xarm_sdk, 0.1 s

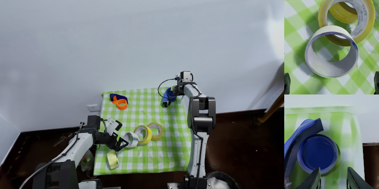R 579 -278 104, 64 0 -77, 0 -100 -1, 30. L 246 112 98, 26 -65 -72, -68 -65 35, 98. Camera -121 -11 829, 69 -1 -72, -6 -100 -4
right.set_servo_cartesian([579.1, -277.8, 103.5, -179.6, -39.8, -0.2])
right.set_gripper_position(264)
left.set_servo_cartesian([246.4, 111.5, 97.9, 154.2, -37.2, -29.8])
left.set_gripper_position(850)

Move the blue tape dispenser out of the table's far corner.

right.set_servo_cartesian([584.2, -279.1, 96.6, -179.8, -39.8, -0.3])
right.set_gripper_position(257)
left.set_servo_cartesian([248.3, 107.4, 93.0, 154.4, -37.0, -29.9])
